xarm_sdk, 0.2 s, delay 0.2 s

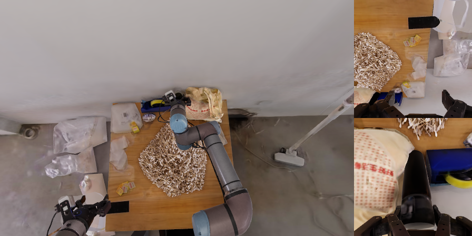R 877 7 193, 71 -1 -71, 2 100 0, 61. L 374 358 405, 46 -2 -89, 1 100 -2, 88. Camera 467 25 1280, 25 -1 -97, -3 -100 0
right.set_servo_cartesian([877.1, 7.0, 193.3, 179.7, 44.9, 178.5])
right.set_gripper_position(594)
left.set_servo_cartesian([374.4, 358.4, 405.3, -178.8, 27.6, -179.9])
left.set_gripper_position(850)

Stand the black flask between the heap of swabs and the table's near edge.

right.set_servo_cartesian([876.7, 5.0, 208.3, 179.8, 44.9, 178.5])
right.set_gripper_position(207)
